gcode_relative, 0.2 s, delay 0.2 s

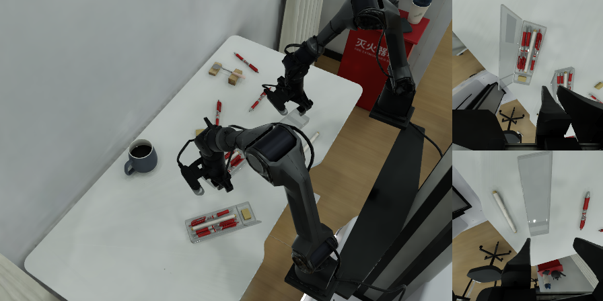R 276 -210 128, -1 -24 -97, 92 -38 8, 83. L 326 196 159, -3 -7 -100, 89 -46 1, 24. Camera -26 742 1232, 30 -50 -82, -86 -51 0

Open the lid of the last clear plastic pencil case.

T1 G91 G1 X4.1 Y13.2 Z-18.8 A-1.0 B2.7 C2.2 S83.3
T2 G91 G1 X-14.1 Y23.6 Z8.4 A1.3 B-2.6 C-2.9 S24.4
